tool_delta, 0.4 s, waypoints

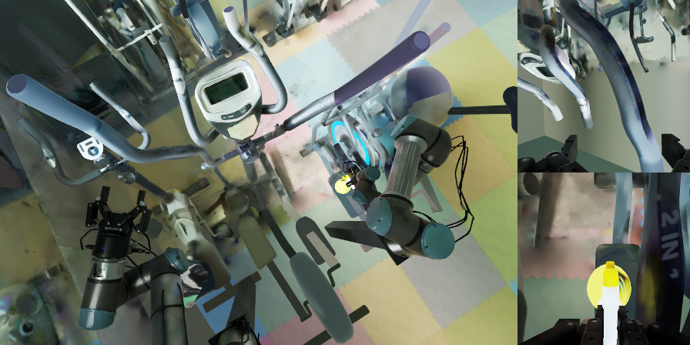R 579 1595 238, -1 100 0, 86 1 51, 16. L -342 650 82, 11 0 99, -99 0 11, 88. Camera 2074, 0 98 19, 100 0 0

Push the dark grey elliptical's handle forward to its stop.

R498502510500500500484 L353553530494500500500
